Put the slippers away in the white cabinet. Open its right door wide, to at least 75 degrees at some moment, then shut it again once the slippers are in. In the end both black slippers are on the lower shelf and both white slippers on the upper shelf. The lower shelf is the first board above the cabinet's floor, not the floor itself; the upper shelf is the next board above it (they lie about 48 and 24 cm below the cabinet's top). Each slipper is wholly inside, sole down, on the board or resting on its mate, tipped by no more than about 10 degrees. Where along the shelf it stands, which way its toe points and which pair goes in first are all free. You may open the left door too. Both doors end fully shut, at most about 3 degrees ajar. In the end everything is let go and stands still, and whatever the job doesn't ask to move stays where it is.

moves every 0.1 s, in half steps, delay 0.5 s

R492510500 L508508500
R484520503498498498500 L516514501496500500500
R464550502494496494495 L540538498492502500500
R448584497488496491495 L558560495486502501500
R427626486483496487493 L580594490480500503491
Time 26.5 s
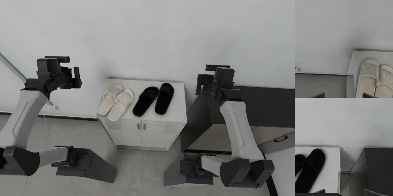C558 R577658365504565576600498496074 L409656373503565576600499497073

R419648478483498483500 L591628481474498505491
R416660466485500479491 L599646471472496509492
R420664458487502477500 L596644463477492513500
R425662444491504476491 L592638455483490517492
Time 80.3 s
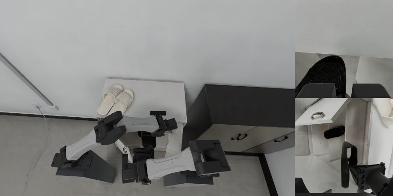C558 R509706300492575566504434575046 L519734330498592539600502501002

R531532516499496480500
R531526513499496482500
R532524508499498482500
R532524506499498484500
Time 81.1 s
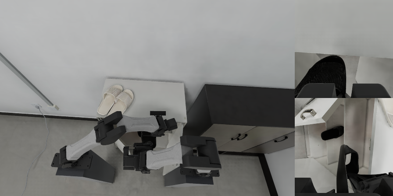C558 R509715309492574566504434575037 L519734330498592539600502501002

R506504502
R504502500
hold
hold
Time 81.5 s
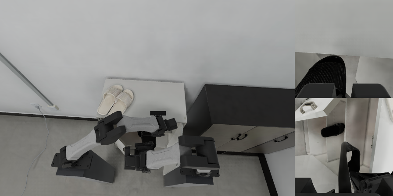C558 R512717310496575566501433575035 L519734330498592539600502501002

hold
R502502500500500500469
R500500500500500500469
R500500500500500500485
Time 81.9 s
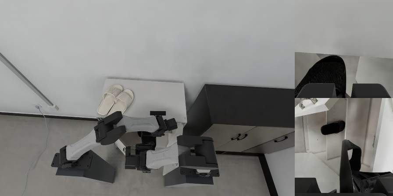C558 R513718310497575566499433575031 L519734330498592539600502501002

R500498500500500500491
R500498500500500500492
R500498502500500500492
R498498502
hold
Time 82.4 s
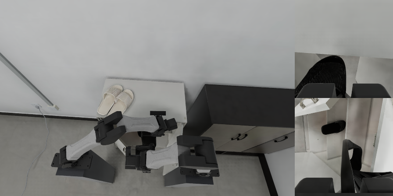C558 R513718310497575566499434575009 L519734330498592539600502501002

hold
hold
L500500500500500500526
L502500500500500500526
L502500500500500500521
L502498500
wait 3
L502490496
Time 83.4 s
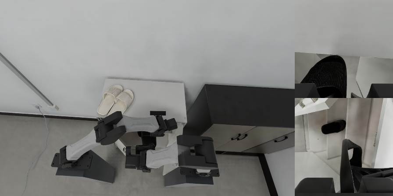C558 R513718310498575566499434575008 L519734330497592539600503501029

L502478492
R502508504 L504446490
R506518508500500498492 L508416492
R523546521497502488492 L510402505502498492500
R542570534497506478492 L515400521501496488500
R564598543494508468492 L496416536495496486506
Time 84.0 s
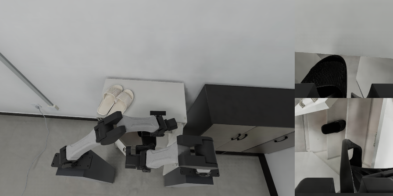C558 R513718310498575566499434575008 L518733330497592539600503501029

R574612542490508464492 L474436545489498489506
R574616538488506465492 L445452559483500485510
R572612534486506467492 L423464562479502483506
R560610531487504471492 L417474556479508477509
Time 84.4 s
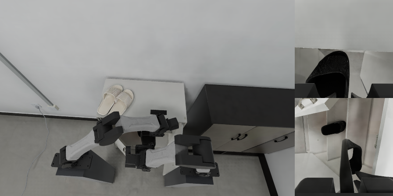C558 R513722312499575566499434575008 L517725328493592538600507499029

R548608532487504475492 L420478546481512473505
R526608537489502483492 L420480534486516469506
R514608541491502488492 L419482528490518466500
R506602544496500494492 L415482524496520466500
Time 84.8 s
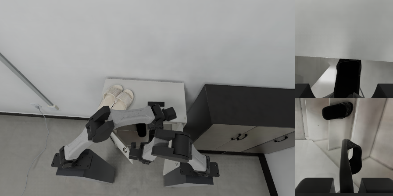C558 R524740320516576563493437577008 L514714335501594534600499501038

R502598544 L415484524502520466500
R494592550502498498492 L409486523510522465500
R489590557506498498492 L407488521516522467500
R481586569514498499492 L401492519525520471500
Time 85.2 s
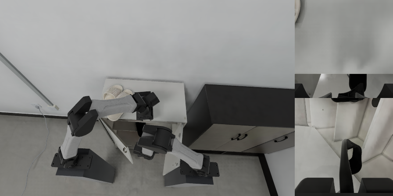C558 R533759325529576558488443581008 L502710346518594530598482499046

R480582579520498501492 L397496519531520472500
R480580589526500503492 L391500519539518480500
R483578597530500503492 L387506520545516486500
R487570597534502502492 L387512520550512494500
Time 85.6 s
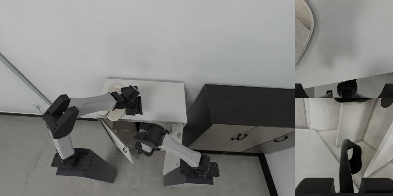C558 R533777332530577557489444582008 L490706353540585533592461491047

R489562595534504502492 L387520522550510502500
R494548580530504503492 L387526524549504512500
R497538570526506505492 L387528526549500518500
R501524554520504503492 L391530525547496524500
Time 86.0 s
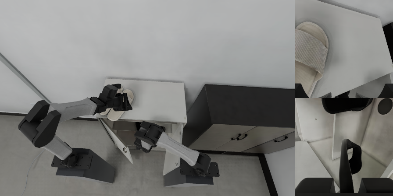C558 R528793345527572564493435576008 L475702360556567548582449476047

R502518544516504503492 L393534525543494528500
R502514534514504503492 L397550517532490532500
R501512528512504503492 L398566511522486533500
R503510526512504503492 L406568507514484531500
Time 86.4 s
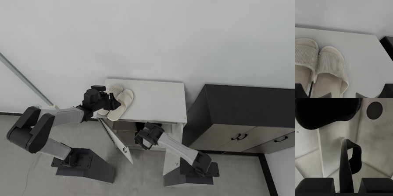C558 R525806359524563574499424565008 L457701368558547567581457460047

R505510526510504505492 L410566508509482530500
R505510526510504505492 L428558504503484524500
R505510526510504505492 L444550499499486518500
R503510526510502507492 L461540490495490512500
